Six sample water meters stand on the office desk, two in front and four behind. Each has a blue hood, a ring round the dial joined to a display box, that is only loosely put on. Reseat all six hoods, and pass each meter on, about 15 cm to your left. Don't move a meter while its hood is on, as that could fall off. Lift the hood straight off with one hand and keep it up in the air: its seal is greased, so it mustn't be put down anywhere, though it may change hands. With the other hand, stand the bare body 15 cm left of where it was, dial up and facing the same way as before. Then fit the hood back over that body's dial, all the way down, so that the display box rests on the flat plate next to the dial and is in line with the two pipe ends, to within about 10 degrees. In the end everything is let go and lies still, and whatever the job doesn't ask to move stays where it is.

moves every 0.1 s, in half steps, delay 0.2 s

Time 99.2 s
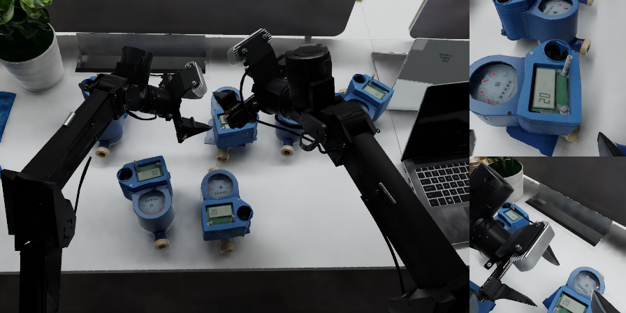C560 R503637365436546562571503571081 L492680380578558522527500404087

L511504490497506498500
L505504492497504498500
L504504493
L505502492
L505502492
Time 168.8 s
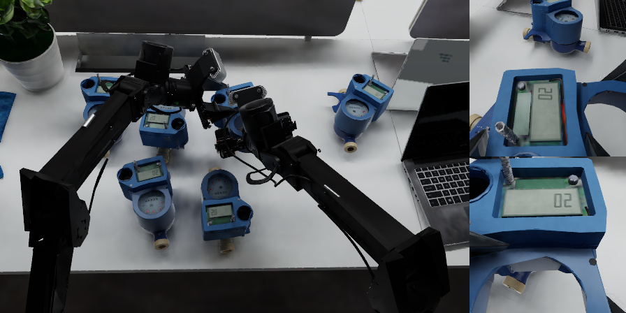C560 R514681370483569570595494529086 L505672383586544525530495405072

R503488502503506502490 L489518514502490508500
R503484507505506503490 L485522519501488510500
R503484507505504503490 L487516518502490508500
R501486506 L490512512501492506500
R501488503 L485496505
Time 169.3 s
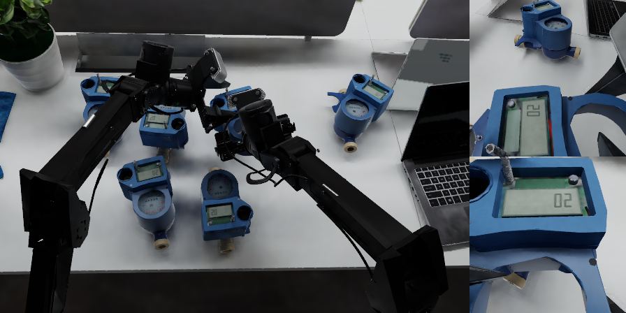C560 R513683369483571569595494530086 L506671382588542523528495404087

R502492501 L482480498
R502496501 L463464491
L452456486
L439456480
L437462477
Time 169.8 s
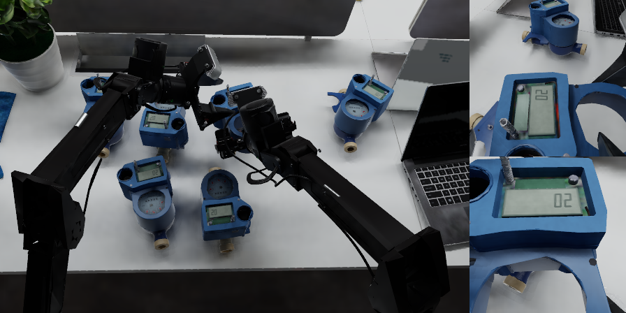C560 R514681370482569570595495529086 L500666382586544526530496405087

L461478480
L461480475
L454478468
L453474473
R495498511500508500490 L448472474
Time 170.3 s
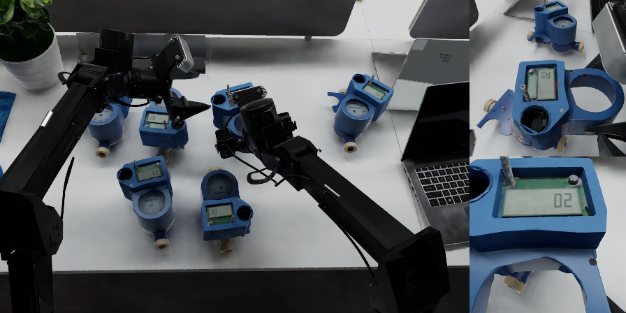C560 R514681370483569570596495529086 L488659377586544525530496405087

R492496523500514500490 L447478464
R493498519500512500490 L463484469
R491506525499520502490 L470486476
R488504537499530502490 L472492477
R484502547502540504490 L482494479
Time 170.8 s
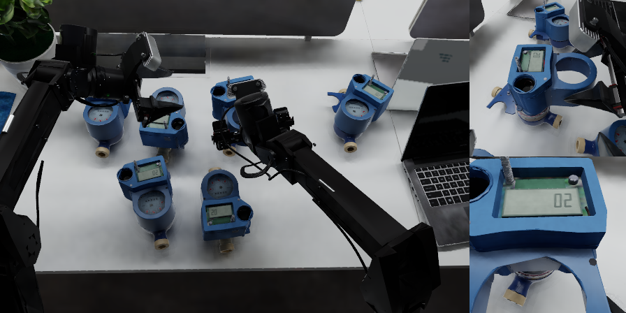C560 R512679374487568572598496521086 L476653373586544527531497405087

R489506540504540505490 L493494489
R496510526502530504490 L502500494
R499510521502526501490 L503502495
R499504521502524501490 L503502495
R497506519503522499490 L503500495
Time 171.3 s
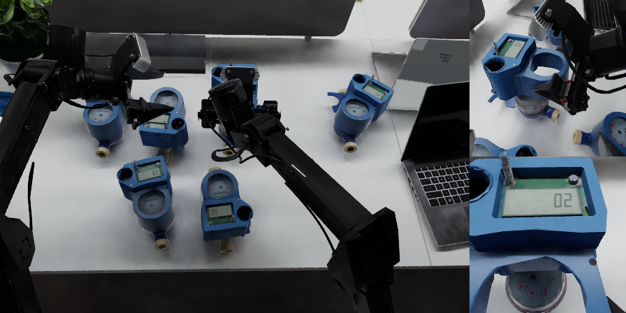C560 R509678383502565576600501497086 L473652371586544526531497405087

R500508512499518497490 L502502497
R501516506498512496490
R504520500498510496490
R503524502500508496490
R503522502500508496490
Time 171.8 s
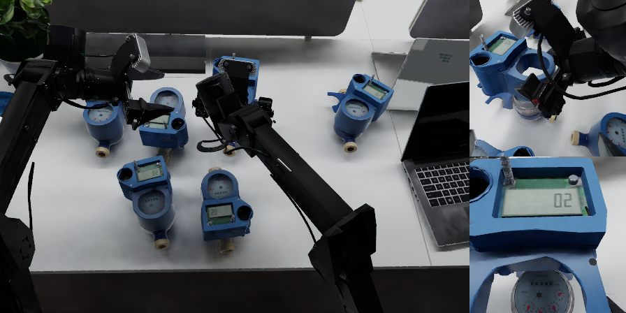C560 R507679387509564576599503486086 L474652371587543525530496405087

R502518504500506496490
R503514502500506496490
R504508500
R506502499
R503502499
